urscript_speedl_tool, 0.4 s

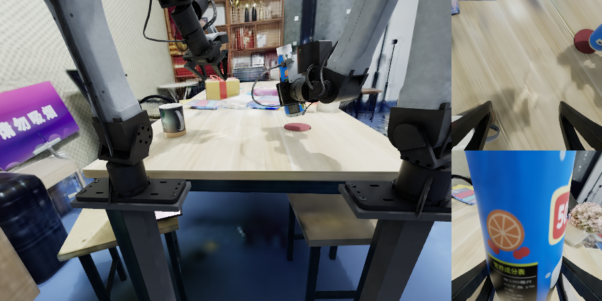R 202 99 672, 3 13 99, 97 -23 0, 62. L -40 42 672, 32 83 45, 80 1 -59, 78. Camera 231, -2 40 92, 100 6 0

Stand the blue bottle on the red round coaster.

speedl(in_tool([-0.006, 0.033, 0.035, -0.20, -0.05, 0.32]), a=5) # right
rq_move(199) # right
speedl(in_tool([-0.075, -0.095, 0.014, 0.25, 0.04, -0.36]), a=5) # left
rq_move(30) # left
